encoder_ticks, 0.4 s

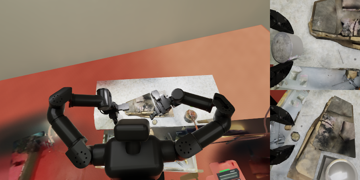R joints -98 -64 103 -125 -153 48 -60, 314 -165 95, 6 16 -99, 39 -91 -12, 59. L joints -113 41 -123 -126 83 57 -6, 332 125 38, 1 -16 -99, -100 -9 0, 78. Camera -156 -21 1214, 54 0 -84, -4 -100 -3
932,1316,3220,629,304,2598,1368,59,764,2513,652,612,2988,2695,1979,78

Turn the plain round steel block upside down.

966,1088,3116,596,658,2669,1901,78,794,2809,572,561,2702,2384,1796,60
